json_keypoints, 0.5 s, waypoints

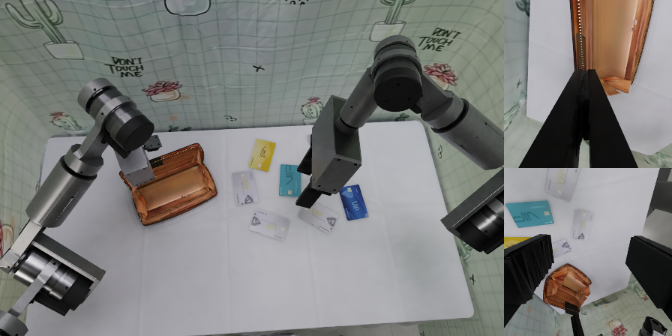R 418 -102 199, -23 28 -93, -94 16 29, 70. L 505 238 144, 11 11 -99, -92 -36 -14, 0. Camera 190 14 832, 39 -2 -92, -5 -100 0
{"right": {"points": [445.8, -135.7, 310.9, 460.0, -109.0, 186.4, 375.2, -94.2, 212.3]}, "left": {"points": [491.7, 225.1, 262.6, 495.6, 234.3, 142.6, 514.0, 241.5, 145.4]}}

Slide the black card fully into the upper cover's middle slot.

{"right": {"points": [445.8, -135.8, 310.6, 460.0, -109.0, 186.0, 375.0, -94.2, 212.1]}, "left": {"points": [494.3, 228.0, 253.1, 496.8, 236.2, 132.9, 515.5, 243.5, 135.5]}}
